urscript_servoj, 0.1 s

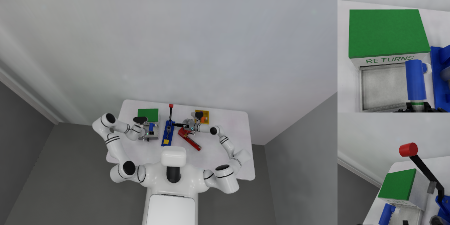R joints 31 94 -111 -85 85 46 6, 419 -2 204, 35 76 -55, 37 -65 -66, 45. L joints -80 -60 11 -109 -40 27 62, 371 191 126, 37 -15 -92, -3 -99 15, 21. Camera -170 18 1379, 51 3 -86, 6 -100 0
servoj([0.5416, 1.6395, -1.9329, -1.4856, 1.4839, 0.7987, 0.1122]) # right
rq_move(73) # right
servoj([-1.3948, -1.0457, 0.1884, -1.9097, -0.6934, 0.4659, 1.0901]) # left
rq_move(170) # left

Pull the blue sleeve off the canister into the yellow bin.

servoj([0.5678, 1.7004, -1.9025, -1.3689, 1.6119, 0.8336, 0.0089]) # right
rq_move(72) # right
servoj([-1.3048, -1.0097, 0.0840, -1.9689, -0.5524, 0.4873, 1.0446]) # left
rq_move(219) # left
